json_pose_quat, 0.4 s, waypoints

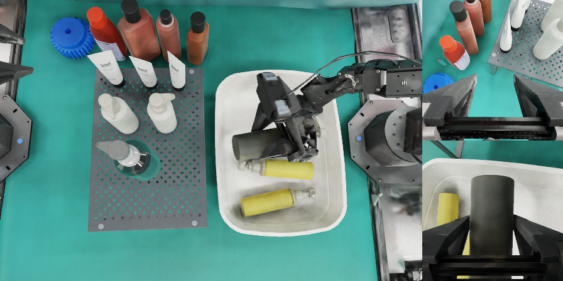R -23 -139 113, -35 51 -78, 94 23 -27, 51. L 80 261 278, 26 -68 -68, -93 -36 0, 46. Camera -127 -8 691, 18 -5 -98, 0 -100 5
{"right": {"position": [-0.023, -0.139, 0.113], "rotation": [0.318, -0.615, -0.716, -0.085], "gripper": 0.051}, "left": {"position": [0.080, 0.261, 0.278], "rotation": [0.227, 0.756, -0.519, 0.329], "gripper": 0.046}}

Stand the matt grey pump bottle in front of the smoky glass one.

{"right": {"position": [-0.037, -0.107, 0.167], "rotation": [0.278, -0.426, -0.848, -0.149], "gripper": 0.011}, "left": {"rotation": [0.226, 0.756, -0.519, 0.329], "gripper": 0.047}}
